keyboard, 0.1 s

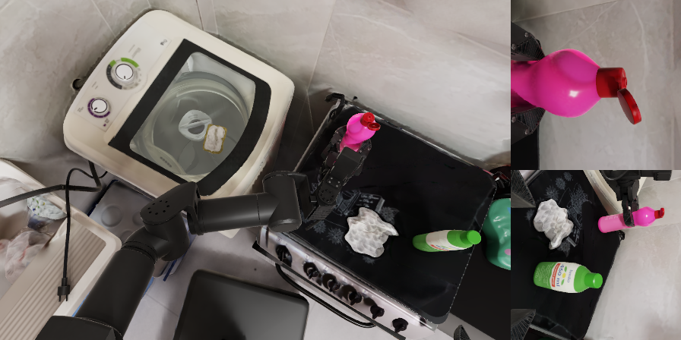R 452 653 -111, -6 57 82, 100 -1 8, 108. L 270 751 319, 50 26 83, 86 0 -52, 52. Camera 899, 0 96 28, 100 0 0

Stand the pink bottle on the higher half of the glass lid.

L> r4 w1 x22
